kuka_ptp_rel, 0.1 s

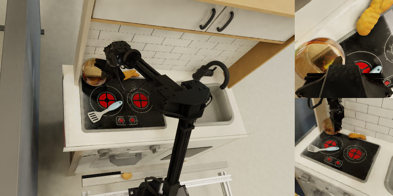R joints 13 32 1 -1 56 48, 378 89 113, 2 0 -100, -57 -82 -1, 7. Camera -3 249 765, 40 -37 -84, -15 -93 34

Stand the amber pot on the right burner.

PTP_REL {A1 -0.22, A2 -0.22, A3 0.67, A4 0.05, A5 -0.11, A6 -0.26}
GRIP(0.0)
